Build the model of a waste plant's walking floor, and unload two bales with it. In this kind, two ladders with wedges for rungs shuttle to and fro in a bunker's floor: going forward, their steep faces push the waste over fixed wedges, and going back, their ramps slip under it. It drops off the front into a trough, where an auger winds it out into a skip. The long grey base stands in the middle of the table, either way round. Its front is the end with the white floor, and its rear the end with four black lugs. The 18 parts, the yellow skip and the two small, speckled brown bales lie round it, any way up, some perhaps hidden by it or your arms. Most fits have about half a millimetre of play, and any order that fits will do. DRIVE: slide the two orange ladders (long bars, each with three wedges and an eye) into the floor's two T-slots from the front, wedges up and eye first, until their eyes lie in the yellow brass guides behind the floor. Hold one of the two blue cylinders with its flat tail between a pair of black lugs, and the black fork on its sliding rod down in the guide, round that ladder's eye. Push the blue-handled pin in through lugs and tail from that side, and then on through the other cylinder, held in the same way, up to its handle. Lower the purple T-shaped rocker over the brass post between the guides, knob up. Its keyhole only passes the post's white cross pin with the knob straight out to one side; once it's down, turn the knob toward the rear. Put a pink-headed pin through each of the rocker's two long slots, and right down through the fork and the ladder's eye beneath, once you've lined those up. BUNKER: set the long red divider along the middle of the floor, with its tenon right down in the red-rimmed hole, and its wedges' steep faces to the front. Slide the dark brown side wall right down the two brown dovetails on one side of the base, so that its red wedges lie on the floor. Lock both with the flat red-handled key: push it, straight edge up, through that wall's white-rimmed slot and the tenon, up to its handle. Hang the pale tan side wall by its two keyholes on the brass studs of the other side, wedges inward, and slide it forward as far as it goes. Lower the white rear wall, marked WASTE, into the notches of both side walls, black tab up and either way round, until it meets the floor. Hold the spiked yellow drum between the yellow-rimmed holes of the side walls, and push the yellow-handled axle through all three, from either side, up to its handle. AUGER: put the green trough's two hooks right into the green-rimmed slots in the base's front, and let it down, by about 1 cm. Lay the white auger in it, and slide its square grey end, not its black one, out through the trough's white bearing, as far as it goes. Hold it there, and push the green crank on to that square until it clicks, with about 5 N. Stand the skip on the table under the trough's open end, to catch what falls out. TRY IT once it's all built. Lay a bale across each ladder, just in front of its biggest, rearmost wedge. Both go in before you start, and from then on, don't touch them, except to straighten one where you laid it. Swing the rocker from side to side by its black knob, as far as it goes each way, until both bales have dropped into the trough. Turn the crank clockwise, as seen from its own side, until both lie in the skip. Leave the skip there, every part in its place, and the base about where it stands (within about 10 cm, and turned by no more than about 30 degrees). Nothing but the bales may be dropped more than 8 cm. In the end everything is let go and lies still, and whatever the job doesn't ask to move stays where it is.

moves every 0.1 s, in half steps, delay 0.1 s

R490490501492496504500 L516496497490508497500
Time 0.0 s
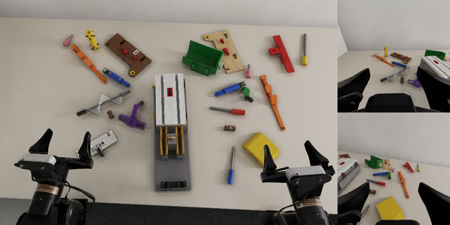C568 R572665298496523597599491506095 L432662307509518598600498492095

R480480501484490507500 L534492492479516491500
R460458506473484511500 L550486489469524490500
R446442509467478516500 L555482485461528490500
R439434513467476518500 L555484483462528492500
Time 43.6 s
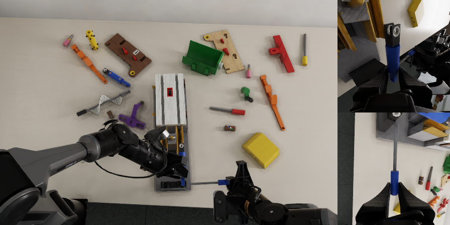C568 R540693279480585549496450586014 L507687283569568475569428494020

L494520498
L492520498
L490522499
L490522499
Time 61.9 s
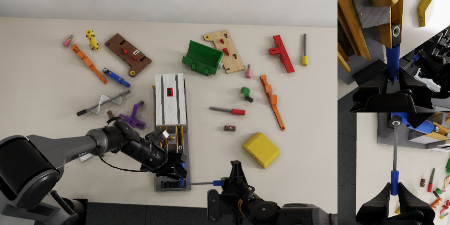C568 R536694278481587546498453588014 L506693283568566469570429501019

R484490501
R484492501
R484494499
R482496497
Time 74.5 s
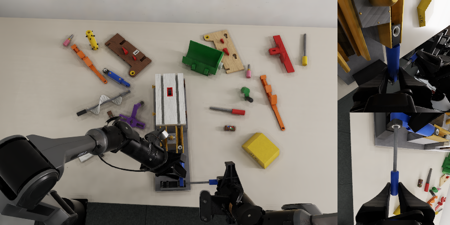C568 R533695279486585551498448585014 L506693284568566469570429501019

R496492494
R496494494
R496496492498498502490
R496498494
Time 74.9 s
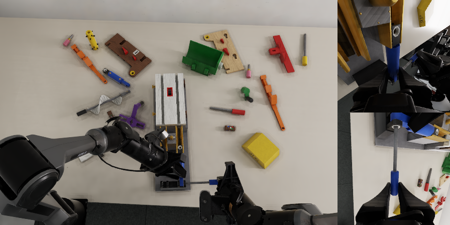C568 R534694279487585551498448585014 L506693284568567469570429501019

R496500494
R496502496
R496502498
R496500500
R496500502
R496498502
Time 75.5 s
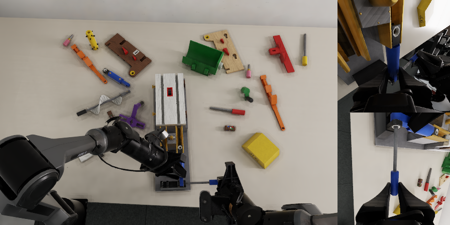C568 R534694279487585551498448585014 L506693284568567469570429501019

R496496500
R496494498
R496494496
R496494496
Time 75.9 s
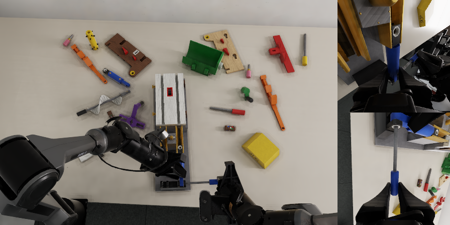C568 R534694279487585551497448585014 L506693284568567469570429501019

R496494494
R496494494
R496496492
R496498492
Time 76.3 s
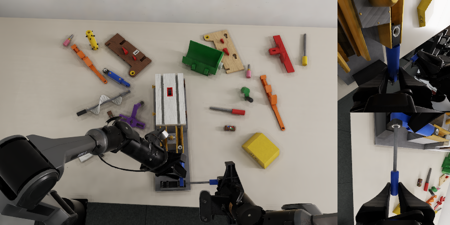C568 R534694279488585551497448585014 L506693284568567469570429501019

R494500492
R494502494
R494502494
R494500496
R494500498
R490500499
R486500499
R480500497498498504490
R474498497498496504490
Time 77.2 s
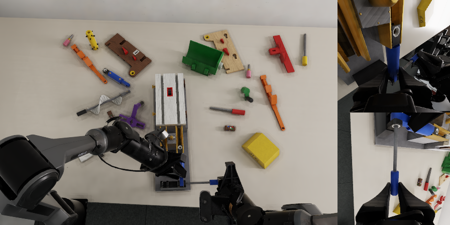C568 R534694279488585551497448585014 L506693284568567469570429501019

R474498497498498506490
R468496498498496506490
R462496496496496508490
R458494496497496510490
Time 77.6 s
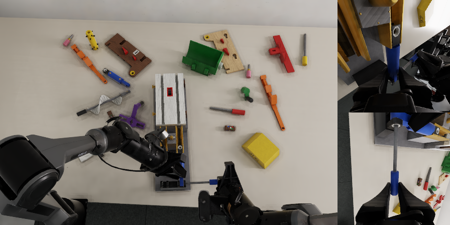C568 R534694279490585552497448585014 L506693284568567469570429501019

R456494494497496510490
R458492492497494512490
R458492492495494514490
R457492490495494514490
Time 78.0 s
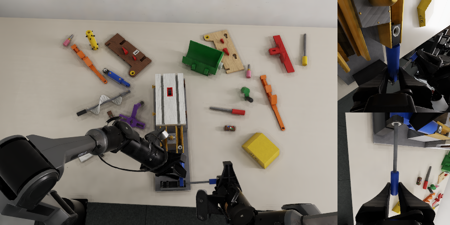C568 R534695280493585553496447585014 L506693284568567469570429500019

R459492490495492514490
R457492490495492514490
R457492490495492514490
R459492490495492514490
R459492490495492516490
R457492490495492516490
R457492490495492514490
R459492490495494514490
R460492492495492514490
R459492490495492514490
R500500500500500500490
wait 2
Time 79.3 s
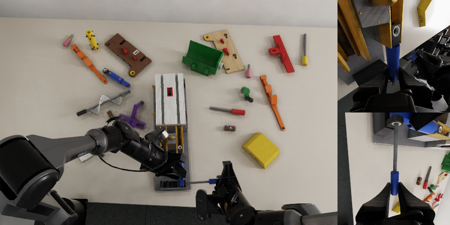C568 R534695280493585553496447585014 L506693283568567469570429500019

R496500500
R502500500
R508500500
R512502499
R518502501500500500490
R518502501
R516502501
R516502501
R516502501
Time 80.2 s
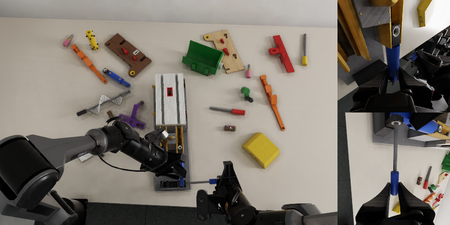C568 R534695280493585552497447585014 L506693284568567469570429501019

R516502501
R516502501
R512502501
R510502501
R508502502
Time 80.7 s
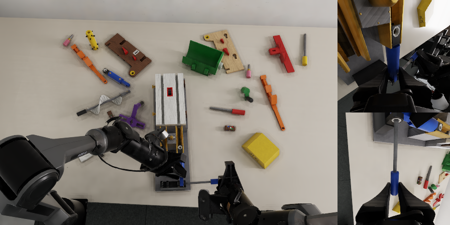C568 R535695280492585552497447585014 L506693284568567469570429501019

R506502502
R504502502
R504502502
R504500500
hold
R500500498500502496490
R496498496
R494496496498504496490
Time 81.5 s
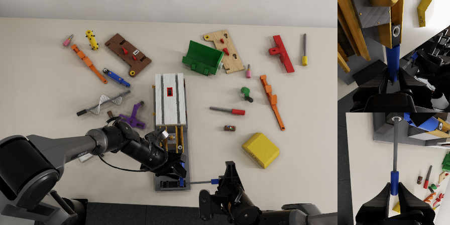C568 R535695280492585552497447585014 L506693284568567469570429501019

R490496495498504494490
R488496493498504494490
R486496493498504494490
R484496495
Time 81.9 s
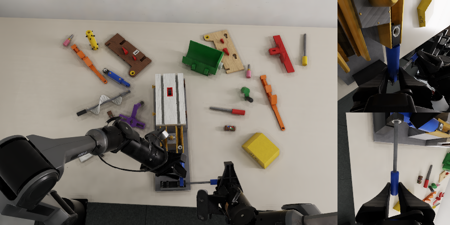C568 R534694279495585552497448585014 L506693284568567469570429501019

R482496495
R476498497
R472498497
R470498498
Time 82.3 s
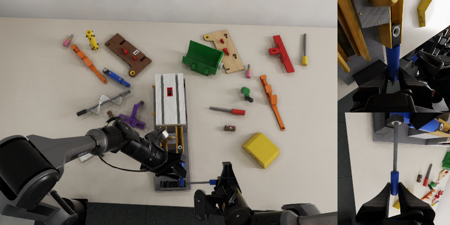C568 R534694279499585552497448585014 L506693284568567469570429501019

R464498496
R458496496498498506490
R454496496496498508490
R454496494497498510490
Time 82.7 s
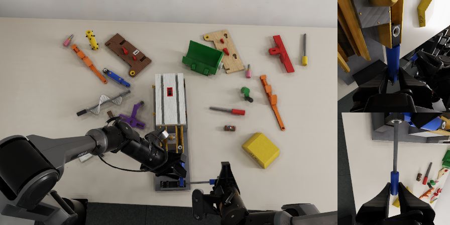C568 R534694280503585553496447585014 L506693284568567469570429501019

R454496494497496510490
R454494494497494512490
R454494494497494512490
R454494492495494514490
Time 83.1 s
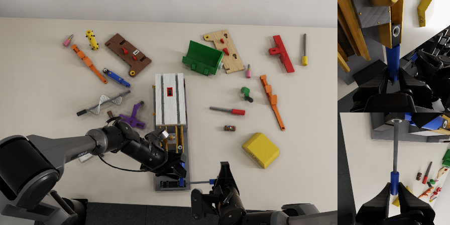C568 R534694280504585553496447585014 L506693284568567469570429501019

R454494492495494514490
R454494492497494514490
R454494492497494514490
R454494492495496514490
R456494492495494512490
R456494492497494514490
R456494494497494514490
R456494494497494514490
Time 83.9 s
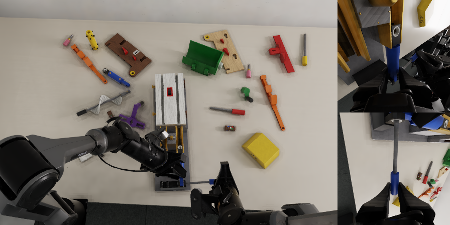C568 R534694280505585553497447585014 L506693284568567469570429500019

R456494494497494514490
R456494494497494514490
R456494494497494514490
R456494494497494514490
R456494494497494514490
R456494494497494514490
R500500500500500500490
hold
R496500500
R496500500
R496498498
R496496496
R496494496498500500490
R496494494
R496492494498502500490
R496490494
R496490492496502500490
R494488492
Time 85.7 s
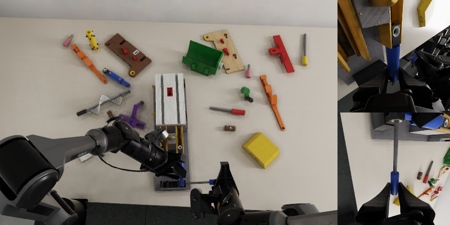C568 R534694279506585552497448585014 L506693284568567469570429500019

R494488494
R494488494
R494490498
R494492500
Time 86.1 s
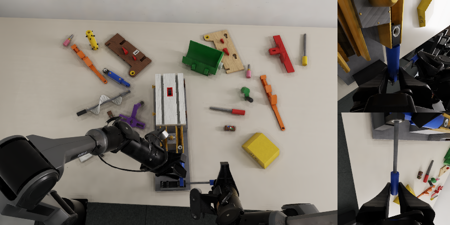C568 R534694279507586551497449586014 L506693284568567469570429500019

R494494500
R494496500
R494498500
R494498500
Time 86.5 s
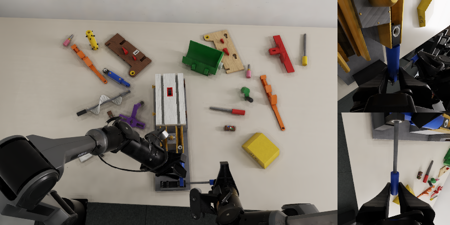C568 R534693279507586551497449586014 L506693284568567469570429500019

R494500498
R494502496
R494502494
R494502492
R493500490
R493500490
R493498490
R493496490
R493494490
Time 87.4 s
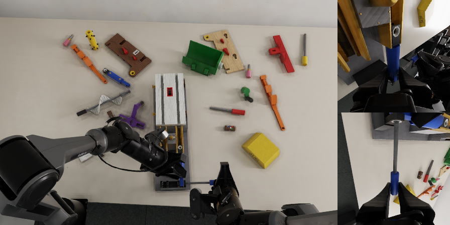C568 R534694279507586551498449586014 L506693284568567469570429500019

R494492492
R494490494
R494488494
R494488496
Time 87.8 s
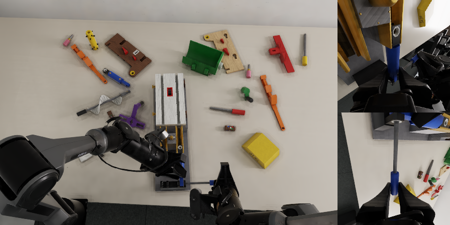C568 R534693279507586551498449586014 L506693284568567469570429500019

R494490498
R494490500
R494492502
R494494502
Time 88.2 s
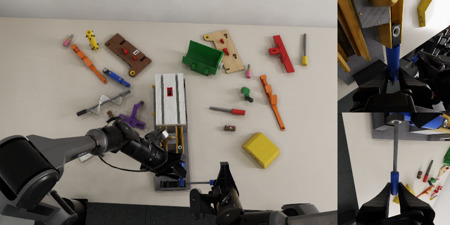C568 R534693279507586551497449586014 L506693284568567469570429500019

R494496502
R494496498
R494498496
R492498496
R490498495
R486498495
R482498495
R476498495
R470498496
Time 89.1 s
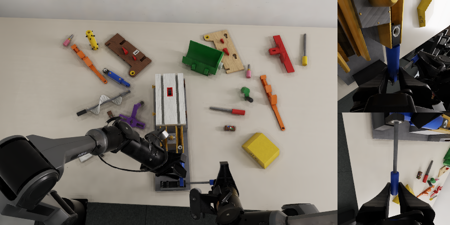C568 R534693279508586551496449586014 L506693284568567469570429500019

R468498496498500506490
R462498496496500508490
R456498494496498508490
R450498495497498510490
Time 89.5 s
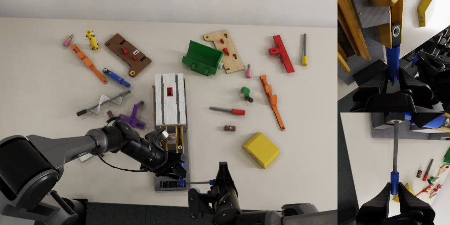C568 R534693279511585551496449586014 L506693284568567469570429500019

R450498495497496512490
R452496495497494514490
R452496495497494516490
R452496495497494516490
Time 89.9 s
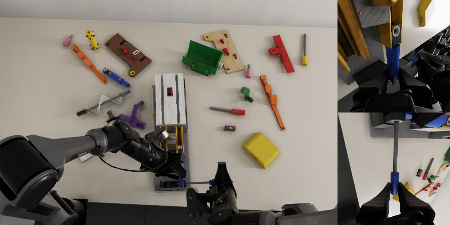C568 R534693279514585551496449586014 L506693284568567469570429500019

R452496495497494516490
R452496495497494516490
R452496495497494516490
R452496495497494516490
R452496495497494516490
R452496495497494516490
R452496495497494516490
R452496495497494516490
R452496495497494516490
R452496495497494516490
R500500500500500500490
hold
R496500500
R496500500
R500500500
R506500500
R510500499
R516502501500500500490
R514500499
R514500499
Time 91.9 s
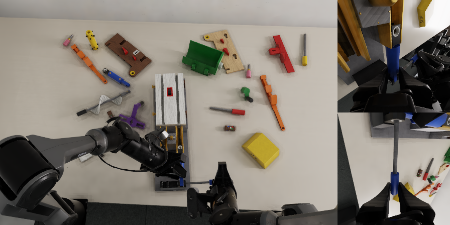C568 R534693279513585551497448586014 L506693284568567469570429501019

R514498499
R514498499
R514498499
R514498499
R512500499
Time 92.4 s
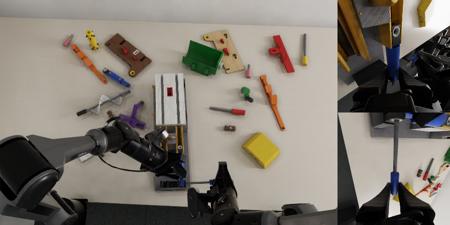C568 R534693279512585551497449586014 L506693284568567469570429501019

R508500500
R506500500
R506500500
R504500500
R504500500
R504500500
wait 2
R498498498498498506490
R494496494497494512490
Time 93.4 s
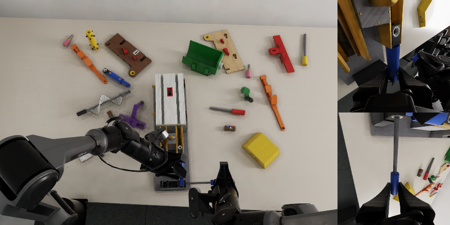C568 R535693279512585551497449586014 L506693284568567469570429501019

R494496494497494512490
R488498495499494510490
R486500497498496508490
R486500499500498506490
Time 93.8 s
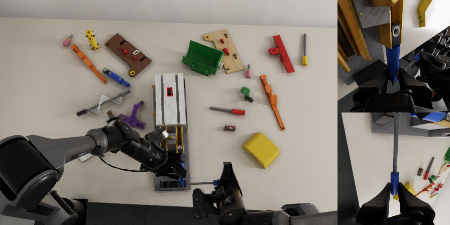C568 R537693278510586551497449586014 L506693284568567469570429501019

R486500499
R486502499
R486500501
R486500501
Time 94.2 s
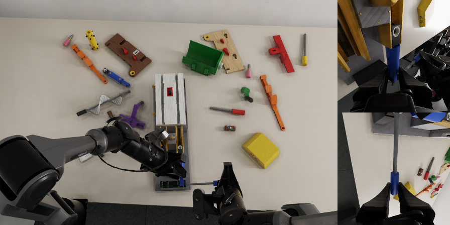C568 R537693278509586551497449586014 L506693284568567469570429501019

R488500501
R488500501
R488500501
R488500499
R490500499
R490500499
R490500499
R490500499
R490500499
R490500499
R490500499
R486500499
R482500499498498504490
R480498499
R476498499498496504490
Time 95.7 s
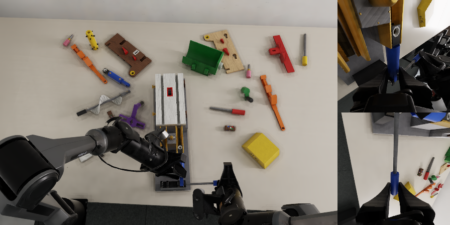C568 R537693278509585551497449586014 L506693284568567469570429501019

R472496499496496504490
R468496498496494504490
R464494498496494506490
R468494498498496504490
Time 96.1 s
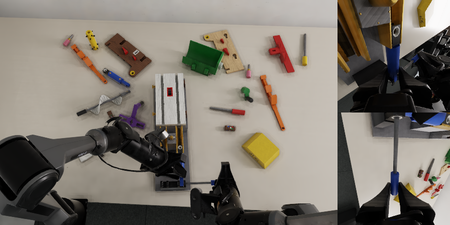C568 R535693279509586550498450586014 L506693284568567469570429501019

R468494498
R464496498
R460496496498496504490
R454496494496496508490
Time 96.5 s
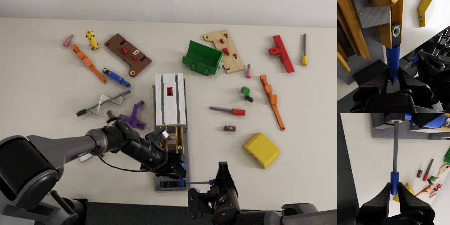C568 R534693279511585551496449586014 L506693284568567469570429500019

R448496495497494510490
R444496495497494510490
R454496494497494510490
R474494495496496506490
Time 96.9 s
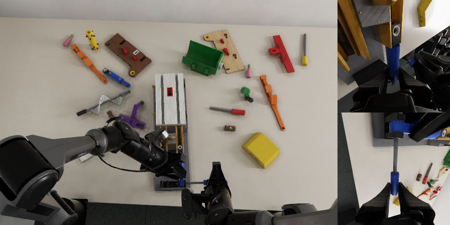C568 R529693279509586551497449586014 L506693283568567469570429501019

R486494497
R488494497
R490494497
R490494497
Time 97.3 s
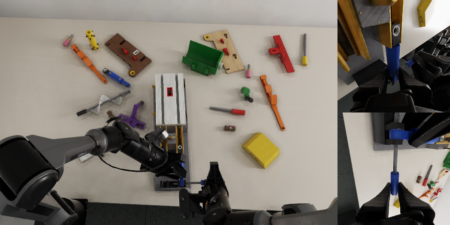C568 R528694279508586551497449586014 L506693284568567469570429501019

R490494497
R490494497
R492496496
R492496496
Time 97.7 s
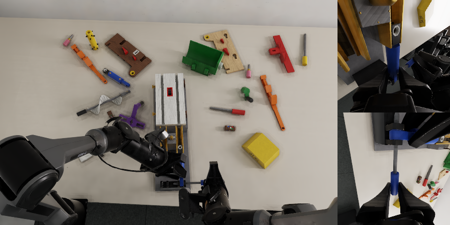C568 R528693279508586550497450587014 L506693283568567469570429501019

R492498498
R494498498
R494498498
R494498498
R496498498
R496498498
R496498498
R496498498
R496498498
R496498498
R496498498
R496498498
R496498498 L500500500500500500514
R496498498 L500500500500500500514
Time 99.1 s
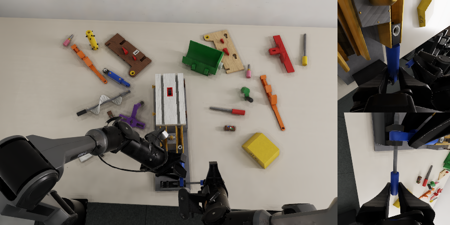C568 R528693279508586550497450587014 L506693284568567470570429501021

R496498498 L500500500500500500510
L497498472492508500500
R508500504 L496498464490510499500
R510500503 L496498468490508501500
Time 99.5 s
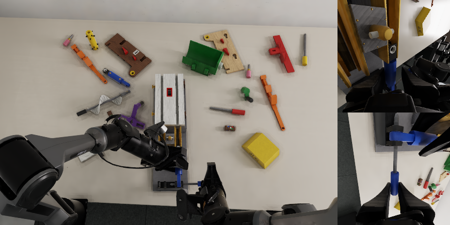C568 R526693278505587549498451587014 L506693289569568476571429501032

R510500503 L497500472492508500500
R508500504 L497500478494506500500
R508500504 L497500486
R508500504 L498500494
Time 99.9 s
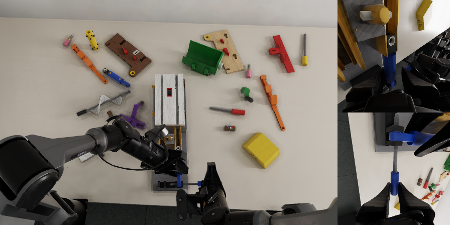C568 R526693278505587549498451587014 L506693285568567472570429500032

R508500504
R508500504
R506500504
R504500502
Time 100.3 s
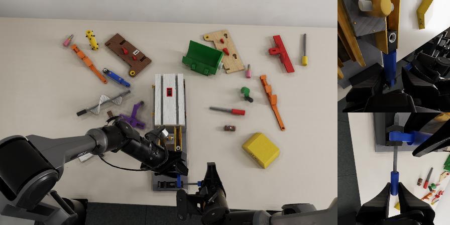C568 R526693278505587549498451587014 L506693285568567471570429501032

R504500502
R504500502
R504500502
R504500502
R504500502
R504500502
R504500502
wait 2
R514502499500502500490 L488490505
R524502499498502502490 L478480509
R510502497 L471472512
R494502496 L470468510
